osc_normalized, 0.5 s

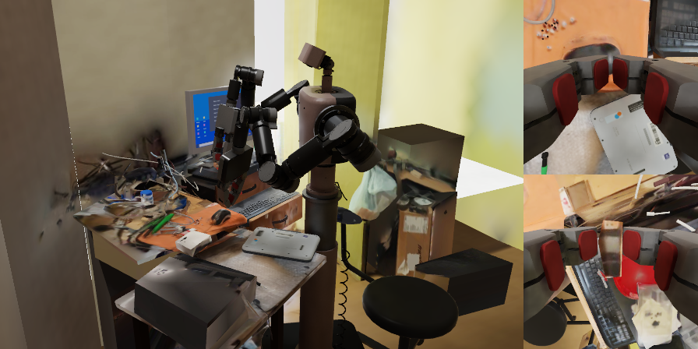R 418 -248 236, 22 12 -97, 41 -91 -2, 23. L 394 42 162, 15 -31 -94, -72 -68 11, 13. Camera 440 1775 919, -10 -93 -34, -99 10 0

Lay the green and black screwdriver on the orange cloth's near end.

[-0.035, -0.119, -0.016, -0.011, 0.007, 0.007, 0.57, 0.033, -0.160, -0.014, -0.048, -0.040, -0.014, 0.76]
